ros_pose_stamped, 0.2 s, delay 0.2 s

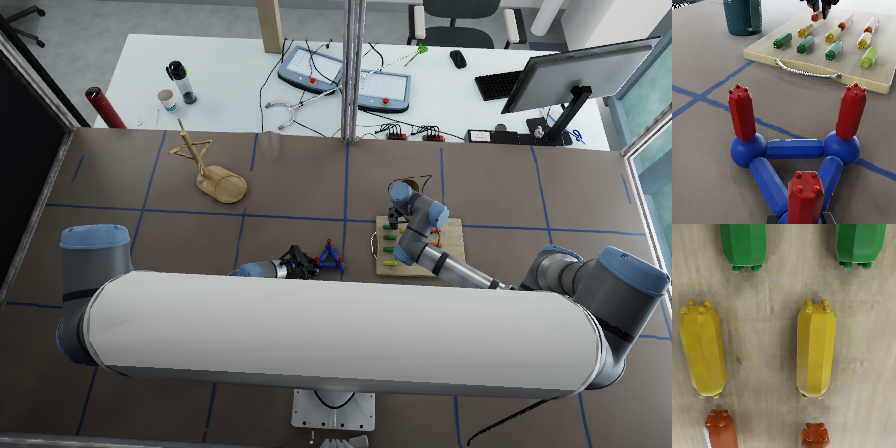R 552 -329 40, 1 -49 -87, 100 1 0, 17. L 400 90 19, 39 -67 -63, -86 -50 0, 34. Camera -144 5 1489, 44 1 -90, 4 -100 1
right_pose: {position: {x: 0.5524, y: -0.3286, z: 0.0398}, orientation: {x: 0.681, y: 0.688, z: -0.175, w: 0.180}}
right_gripper: {position: 0.0165}
left_pose: {position: {x: 0.3998, y: 0.0898, z: 0.0195}, orientation: {x: 0.784, y: -0.451, z: 0.371, w: 0.213}}
left_gripper: {position: 0.0342}

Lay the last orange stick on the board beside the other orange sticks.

right_pose: {position: {x: 0.5504, y: -0.3294, z: 0.0387}, orientation: {x: 0.681, y: 0.688, z: -0.176, w: 0.181}}
right_gripper: {position: 0.0000}
left_pose: {position: {x: 0.3980, y: 0.0909, z: 0.0167}, orientation: {x: 0.785, y: -0.452, z: 0.367, w: 0.212}}
left_gripper: {position: 0.0003}
